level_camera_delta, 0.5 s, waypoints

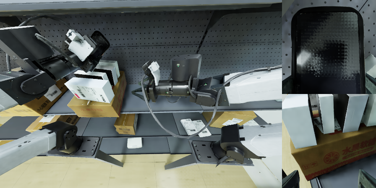R -18 223 266, -89 28 35, 37 3 93, 65. L -217 105 384, 29 -3 96, 62 77 -16, 71. Camera 417, -1 70 71, 100 2 0

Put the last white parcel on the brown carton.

R564510509498514495501 L542479494500484482479
